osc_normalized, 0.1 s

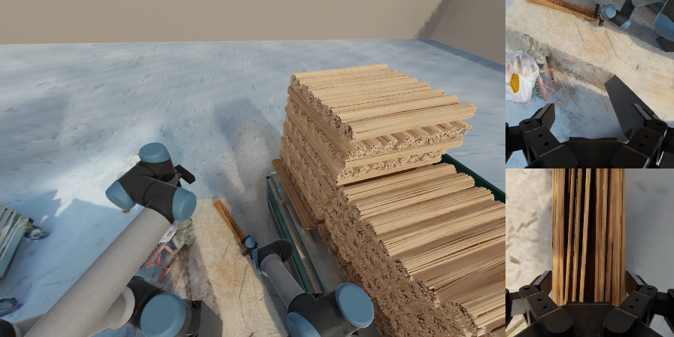R 522 17 47, 15 0 -99, 54 -84 8, 85. L 332 299 1043, -2 2 -100, -68 -74 0, 85. Camera -94 27 1697, 69 -3 -72, -5 -100 0

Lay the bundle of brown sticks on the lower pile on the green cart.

[0.003, -0.002, -0.025, 0.000, 0.000, 0.000, -1.00, 0.000, 0.000, 0.000, 0.000, 0.000, 0.000, -1.00]
